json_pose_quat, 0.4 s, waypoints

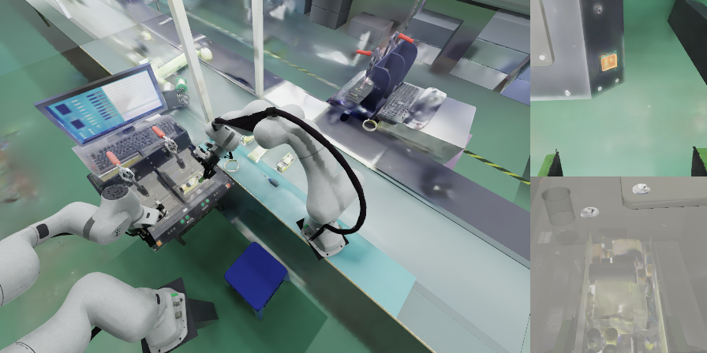R 521 67 30, -29 86 -42, 95 32 0, 61. L 262 346 112, -6 18 -98, -94 -35 -1, 88. Camera -204 11 1035, 47 -24 -85, -45 -89 0
{"right": {"position": [0.521, 0.067, 0.030], "rotation": [0.437, -0.491, -0.685, -0.316], "gripper": 0.061}, "left": {"position": [0.262, 0.346, 0.112], "rotation": [0.057, -0.818, 0.567, 0.075], "gripper": 0.088}}

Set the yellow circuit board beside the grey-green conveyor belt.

{"right": {"position": [0.517, 0.066, 0.055], "rotation": [0.437, -0.492, -0.684, -0.314], "gripper": 0.021}, "left": {"gripper": 0.087}}
